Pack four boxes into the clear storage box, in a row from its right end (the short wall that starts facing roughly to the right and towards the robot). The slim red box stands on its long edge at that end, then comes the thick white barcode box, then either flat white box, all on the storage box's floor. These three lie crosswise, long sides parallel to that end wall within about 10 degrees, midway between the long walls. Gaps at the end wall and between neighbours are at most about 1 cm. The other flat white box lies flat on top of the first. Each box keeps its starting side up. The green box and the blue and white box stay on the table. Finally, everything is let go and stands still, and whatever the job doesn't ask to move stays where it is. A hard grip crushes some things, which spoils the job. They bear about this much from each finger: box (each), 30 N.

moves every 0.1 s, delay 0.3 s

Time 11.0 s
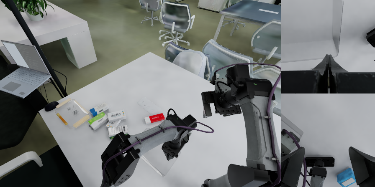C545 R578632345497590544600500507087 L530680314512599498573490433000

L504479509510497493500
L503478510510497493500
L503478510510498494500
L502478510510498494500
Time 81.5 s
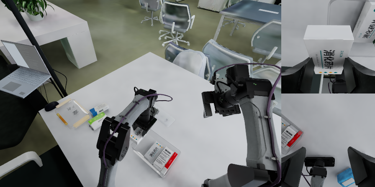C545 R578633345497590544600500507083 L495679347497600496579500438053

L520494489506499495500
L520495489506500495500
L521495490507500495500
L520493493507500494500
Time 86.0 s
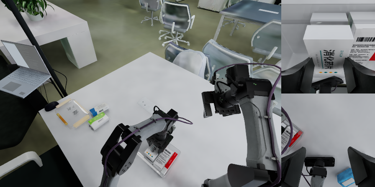C545 R578633345497590544600500507083 L515693332501600502575500434053

hold
hold
hold
L500499500500500500514
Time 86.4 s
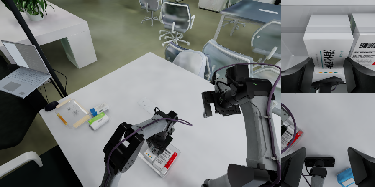C545 R578633345497590544600500507083 L514696331499600500575500434053

L500499500500500500513
L500499500500500500509
hold
hold
hold
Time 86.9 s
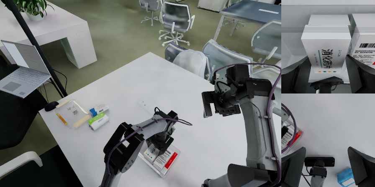C545 R578633345497590544600500507083 L514696331499600500575500434065

L500494500
L500488500
L501476499502500499500
L501464498503500498500
L502449495506500495507
L502437492508500493507
L503433489512500490511
L504436487514499488507
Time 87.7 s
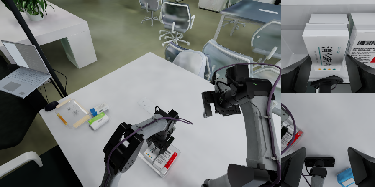C545 R578633345497590544600500507083 L515693331500600500575500434066

L503451485515499488510
L502466484515499488507
L500482488512498491506
L502489497512498492500
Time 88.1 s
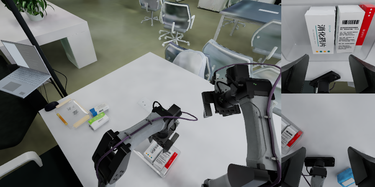C545 R578633345497590544600500507083 L518676329511599511574499433079

L505491506511497494500
L504491509510497495500
L503489510509498496500
L502489509508498497500
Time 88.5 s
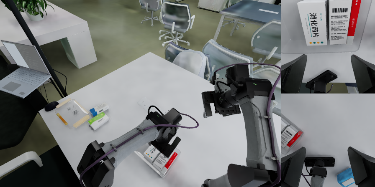C545 R578633345497590544600500507083 L517672322518597516574498433086

L501489508507498497500
L500489507507498497500
L500490506506499497500
L500494504504499498500
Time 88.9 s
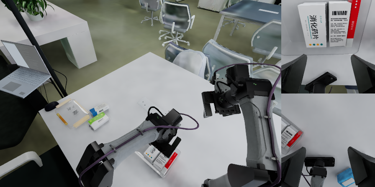C545 R578633345497590544600500507083 L518672323519596519574498433086

L500498502
L500502501
L500502500
L500502500
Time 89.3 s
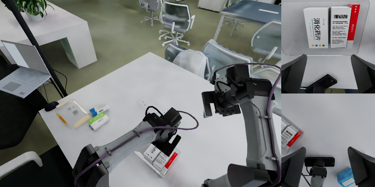C545 R578633345497590544600500507083 L518669324522595524575500434086

hold
L500502499
hold
hold
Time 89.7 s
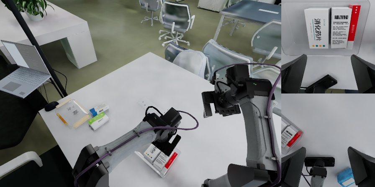C545 R578633345497590544600500507083 L518669324521594525575500434086

hold
hold
hold
hold
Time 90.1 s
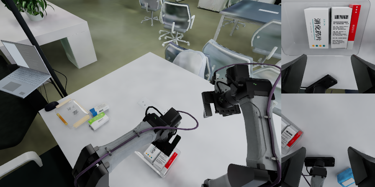C545 R578633345497590544600500507083 L518670324521595525575500434086

hold
hold
hold
hold
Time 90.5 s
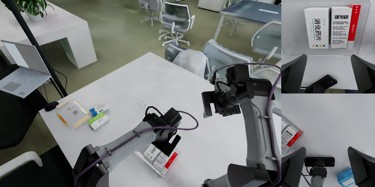C545 R578633345497590544600500507083 L518670324521595525576500434086

done
